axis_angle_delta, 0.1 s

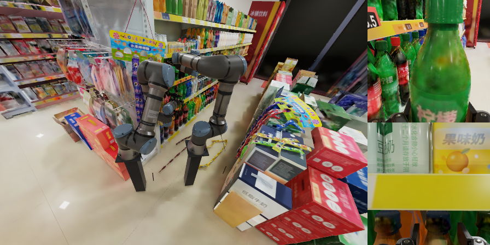R 642 -52 1069, 69 72 8, 72 -70 0, 50. L 455 -148 773, 89 -40 -21, -41 -91 0, 62. Camera -576 3 1346, 75 -17 -63, -14 -99 9

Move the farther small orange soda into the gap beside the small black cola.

right position: 0.3 0.4 0.0; gripper: 5.0
left position: 0.0 0.0 0.0; rotation: 0.24 -0.18 0.95 0.1; gripper: 2.2
